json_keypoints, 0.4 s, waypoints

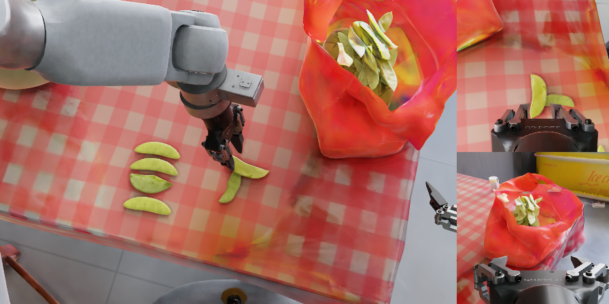R 300 -338 177, 79 22 -58, 26 -96 -1, 102. L 360 0 41, -27 -23 -94, -91 36 18, 36. Camera 96 14 1021, 27 0 -96, 0 -100 0
{"right": {"points": [205.4, -364.2, 245.7, 283.8, -278.8, 177.4, 315.8, -396.3, 175.8]}, "left": {"points": [393.0, 26.7, 153.3, 334.9, 9.9, 45.9, 386.0, -10.5, 36.0]}}

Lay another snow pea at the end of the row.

{"left": {"points": [391.3, 14.0, 150.0, 332.0, -1.5, 43.2, 383.0, -22.0, 32.5]}}
